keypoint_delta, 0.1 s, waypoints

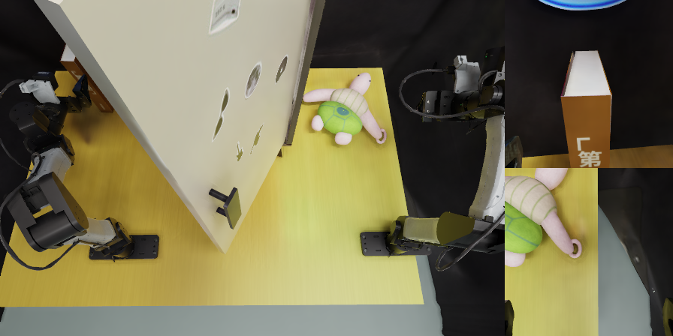R 451 708 437, -3 88 48, 100 2 2, 98. L -513 758 565, 7 2 100, 100 -1 -7, 96. Camera 1014, -1 93 37, 100 1 0

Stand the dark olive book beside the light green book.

R500500500495500500504500500 L498497502506497499497495501
